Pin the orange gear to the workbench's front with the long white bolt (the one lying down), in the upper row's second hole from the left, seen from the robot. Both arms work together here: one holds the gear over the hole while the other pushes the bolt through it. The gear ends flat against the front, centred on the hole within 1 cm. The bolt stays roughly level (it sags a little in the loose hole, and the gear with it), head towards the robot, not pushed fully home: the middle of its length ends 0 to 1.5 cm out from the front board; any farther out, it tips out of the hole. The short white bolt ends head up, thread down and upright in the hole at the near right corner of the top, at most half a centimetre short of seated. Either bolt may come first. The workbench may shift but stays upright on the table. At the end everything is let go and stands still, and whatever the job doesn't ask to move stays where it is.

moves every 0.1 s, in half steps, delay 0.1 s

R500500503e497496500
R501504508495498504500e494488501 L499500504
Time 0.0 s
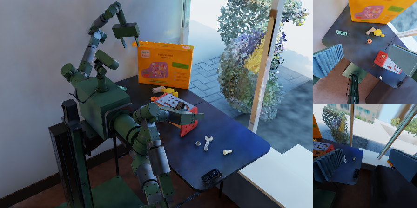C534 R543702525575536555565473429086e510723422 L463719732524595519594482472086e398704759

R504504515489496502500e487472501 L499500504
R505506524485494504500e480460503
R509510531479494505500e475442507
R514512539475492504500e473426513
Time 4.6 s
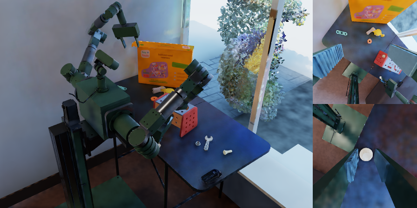C534 R504814608476596511545500589030e555678560 L463719732524595519594482472086e398704759

R502506501
R502508501
R500506500
hold
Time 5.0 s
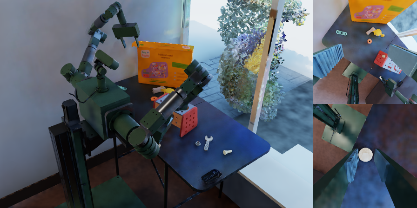C534 R504815608476596511545500589030e555679561 L463719732524595519594482472086e398704759

hold
hold
hold
R502500501500500500469
R500500500500500500470
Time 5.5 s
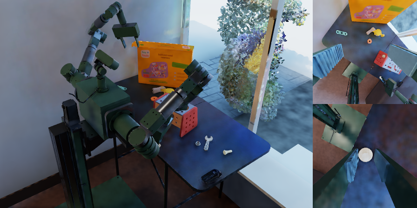C534 R504815608476596512545500589022e555679561 L463719732524595519594482472086e398704759

R500500500500500500486
R500500500500500500489
R500500500500500500489
R500500500500500500489
R500488500
R498476499
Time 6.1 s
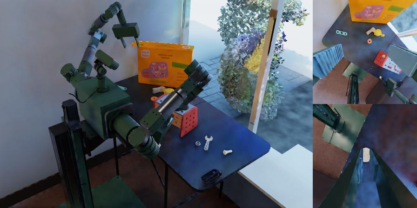C534 R504815608477597511545501589012e555678560 L463719732524595519594482472086e398704759

R500472500
R500472500
R500472500
R500478500
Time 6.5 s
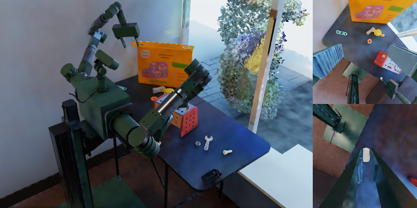C534 R504810608477597511545500589012e555676557 L463719732524595519594482472086e398704759

R500490500
hold
hold
hold
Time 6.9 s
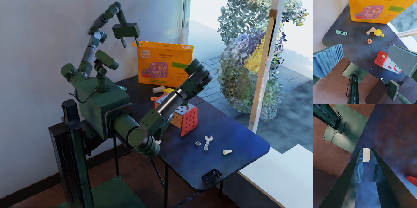C534 R504808608477597511545500589012e555674553 L463719732524595519594482472086e398704759

R525482503512490494490e498480469
R574434507538468475490e491442400
R597394509555454461490e482424347
R574404504546462467490e478442366
R529458501519486487490e488478442
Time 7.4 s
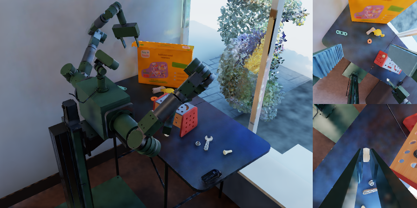C534 R519790609491592537516465592012e553664535 L463719732524595519594482472086e398704759

R507490500
R500500500
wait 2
R501498508503498500490e503502500
R506490529514488498490e513510492
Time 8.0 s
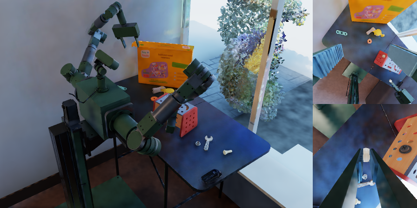C534 R520789609491592539515463592012e552663529 L463719732524595519594482472086e398704759

R513480551525478496490e530524479
R521468570537472492490e545538468
R528454581550466489490e552548459
R538440584557460482490e559560449
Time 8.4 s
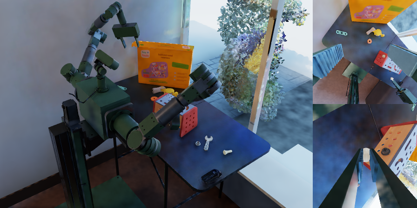C534 R523784621487582556496443582012e558668524 L463719732524595519594482472086e398704759

R548432577562462476490e560570440
R556426563567464469490e556574437
R563424543568466460490e547576431
R568426519566470454490e541580426
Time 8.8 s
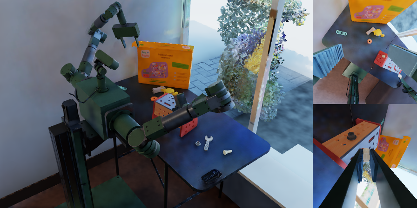C534 R535767638479547586457417535012e571685510 L463719732524595519594482472086e398704759

R577430499569474446490e526566430
R588430484572478441490e523576420
R581446462566484439490e518582414
R559476449549490449490e508568427
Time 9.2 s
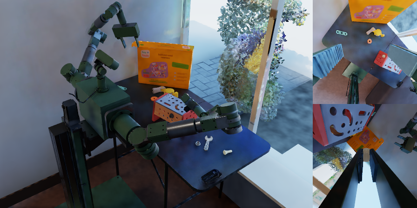C534 R550754634476513596423437489012e577700495 L463719732524595519594482472086e398704759

R540490448536492457490e502554440
R531498451529494464490e497544449
R521502461520496472490e497532463
R511504478511498485490e497516480
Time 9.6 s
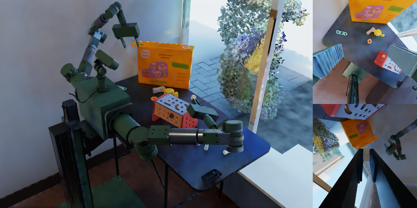C534 R555753626472500596411462474012e577709485 L463719732524595519594482472086e398704759

R506502492504500495490e499506492
hold
hold
hold
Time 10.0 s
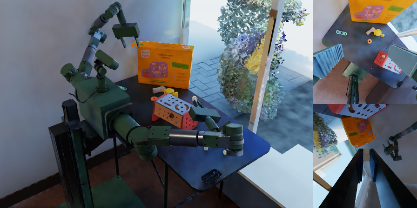C534 R556753624471498596410467472012e577711482 L463719732524595519594482472086e400705758

hold
L513506489494502501500e510502500
L546522460482508502500e535512496
L587542420463514503500e567526492
L621558380447516506500e598542484
L643568339431516510500e620562473
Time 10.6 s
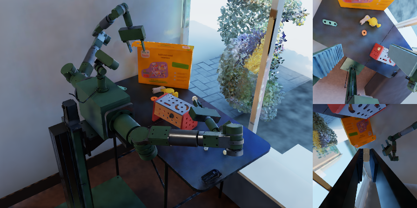C534 R556753624471498596410467472012e577711482 L480726717523597491592475470086e412711756

L654568310417514512500e631584461
L658564291407508517500e636606448
L656552290404498520500e628622432
L654544293402492526500e620634416
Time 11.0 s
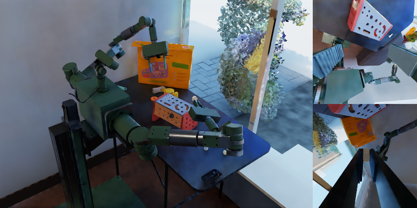C534 R556753624471498596410467472012e577711482 L510737679513578438593469481086e435727747

L649538314406484531500e602636403
L641538342415478535500e580630400
L623540374428478535500e559614402
L604540400439480533500e541596409
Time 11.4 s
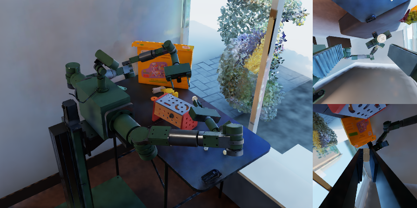C534 R556753624471498596410467472012e577711482 L544745640514520403599492513086e455755727

L577536430456484527500e526570430
L544526463476490517500e512540459
L516510484491496506500e504516484
L502502497
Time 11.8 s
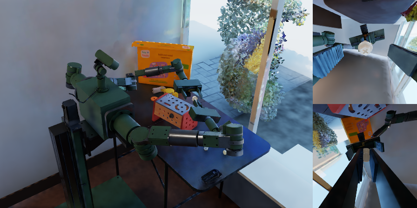C534 R556753624471498596410467472012e577711482 L555751631521502402597509521086e460767716

hold
hold
hold
L502498497500500500460
L502496494500500500460
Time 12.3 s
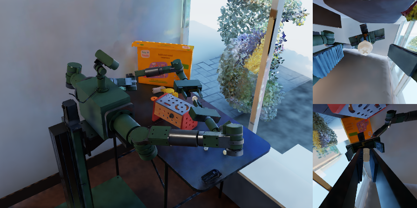C534 R556753624471498596410467472012e577711482 L555751630521501402597509521078e460767716

L501498496500500500476
L501498496500500500494
L501498496
L501498496
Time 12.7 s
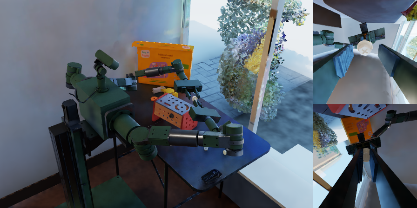C534 R556753624471498596410467472012e577711482 L555750630521501402597509521047e460767715

L501498496
L501498496
L502498497
L502498497501498498500
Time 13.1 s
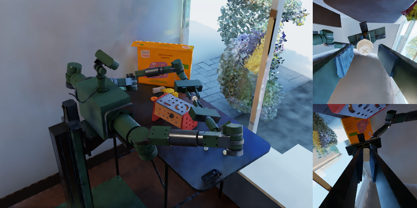C534 R556753624471498596410467472012e577711482 L556750629521501402597509521046e461767715

L502498494
L501498496
L501498496
hold
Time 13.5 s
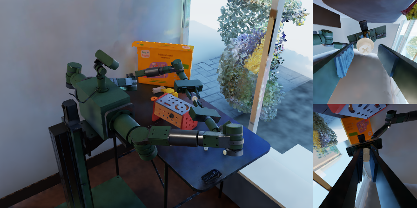C534 R556753624471498596410467472012e577711482 L556749628522501402597508522046e461767715

hold
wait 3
L500500500500500500460
L501500498500500500460
L501500498500500500470
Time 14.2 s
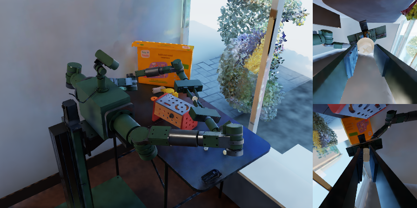C534 R556753624472498596410467472012e577711482 L556749628522501402597508522030e461766715

L500500500500500500470
L500500500500500500470
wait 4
R500496500500500500540 L499494502
R501492498500500500540 L499488504
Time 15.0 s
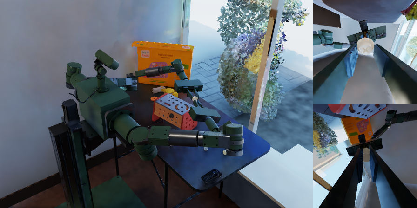C534 R556753624472498596410467473023e577711482 L556749628522501402597508522030e461766715

R500488493500500500533 L499480509
R502484487500500500513 L497478515
R503484485 L496478516
R503486490 L496482512
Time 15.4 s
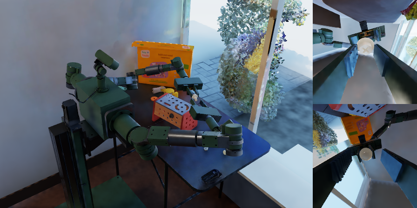C534 R557750622472498596410467473056e576709480 L556745629522501402597508522030e461764716

R501492496 L498490506
hold
hold
hold
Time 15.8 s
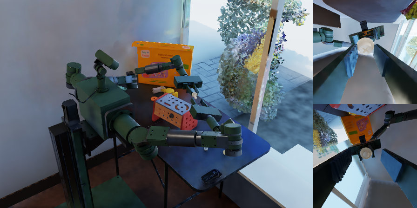C534 R557749621472498596410467473056e575708480 L555744630522501402597508522030e461763717

R504508505497502500500e501498506
R513530517488506506500e505488521
R522560531473512513500e510476541
R532590538460518518500e510464561
R540616534449524520500e508454577
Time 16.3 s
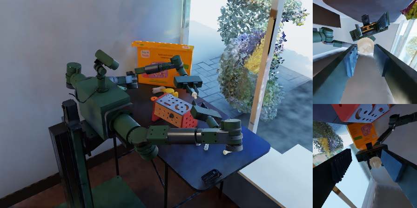C534 R562761626480513597411456488056e576703488 L555744630522501402597508522030e461763717

R546636521442530520500e503446588
R554648500434536516500e496440601
R563650471429540513500e487436607
R565636444430542509500e478436610
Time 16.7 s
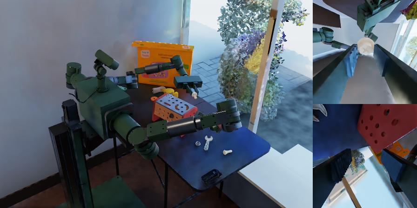C534 R574793626500557582422449535056e575692507 L555744630522501402597508522030e461763717

R571614418432546503500e468438605
R573584402435546495500e464446595
R567554393442548495500e458450588
R561528398451542489500e455456579
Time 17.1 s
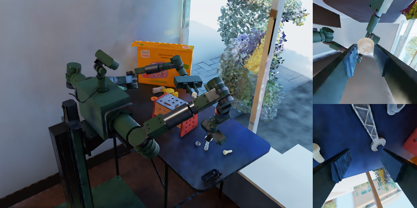C534 R588811608520586547440473575056e569681525 L555744630522501402597508522030e461763717

R548508413461534489500e460464565
R534496436471526492500e468474548
R520494462484516496500e479484529
R507496487494504498500e492494511
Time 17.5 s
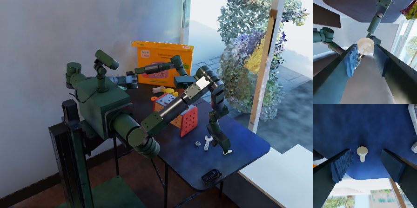C534 R597813591534593516459499591056e562674538 L555744630522501402597508522030e461763717

hold
hold
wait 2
L496502492504502501490e503492500
L483510468520508500490e510464500
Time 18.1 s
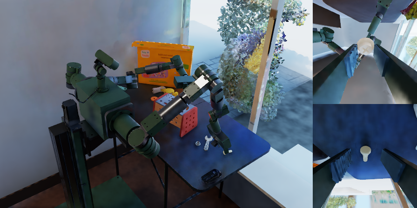C534 R597813591534593515459500591056e561673539 L555743630522502402597508522030e461762717

L469520443540514499490e520426500
L457536437558518502490e524394495
L451556448572516503490e524370488
L456570478580512501490e516358482
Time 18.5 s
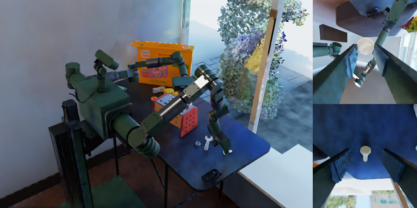C534 R597813591534593515459500591056e561673539 L548750620512534407599504514030e464745716

L464578516585506502490e507350473
L474570553582500502490e499358467
L483560582579494500490e490370463
L491538592567490499490e486392465
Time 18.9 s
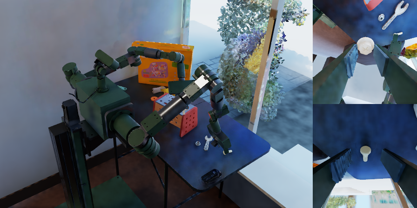C534 R597813591534593515459500591056e561673539 L540769627508586450599498513030e465715710

L496520584553490499490e485418469
L500506552528494498490e491454481
L499502522510498500490e495480494
hold
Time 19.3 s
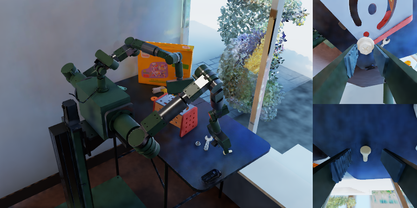C534 R597813591534593515459500591056e561673539 L539772639510596473598494517030e463702705

hold
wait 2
L500502500500500500504
L502504501
L502506501
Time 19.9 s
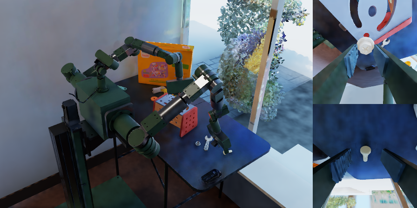C534 R597813591534593515459500591056e561673539 L539772640510596473598494517030e463701705

L502506501500500503500
L502504501
L500506500
L500506500
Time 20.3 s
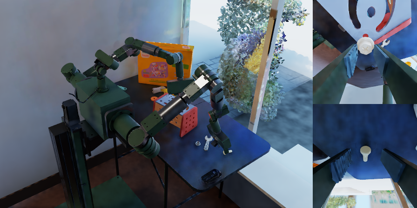C534 R597813591534593515459500591056e561673539 L540773640509596473598495517030e464702704

L502504501
L502504501500500503500
L502506501
L503506500
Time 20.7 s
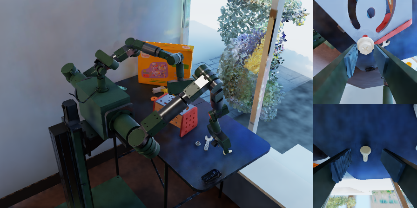C534 R597813591534593515459500591056e561673539 L540774640508596474598496517030e464702704

L500504500
L500504500
L502504501
hold
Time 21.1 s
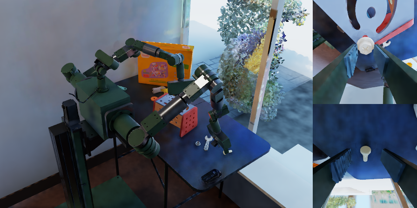C534 R597813591534593515459500591056e561673539 L540774640508596474598496517030e465703704

hold
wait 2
L502502501502500501500
L500504500
L501506498500500503500
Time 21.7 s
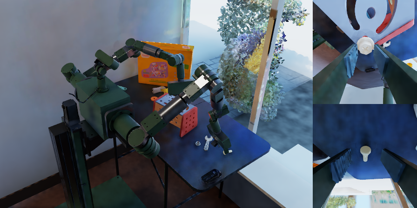C534 R597813591534593515459500591056e561673539 L541775640508596474598497517030e465703703

L503504500
L500504500
L500504500
L502506501
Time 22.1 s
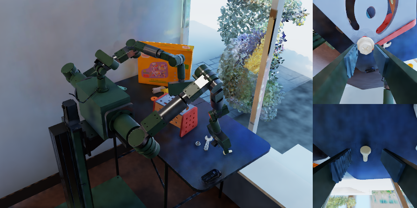C534 R597813591534593515459500591056e561673539 L541776640507596474599498517030e466704702

L502504501
L503504500
L502504501
hold
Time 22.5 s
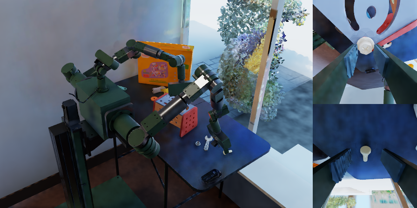C534 R597813591534593515459500591056e561673539 L541777640506596474599498517030e466704702

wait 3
L500504500
L500508500
L500508500
L500508500
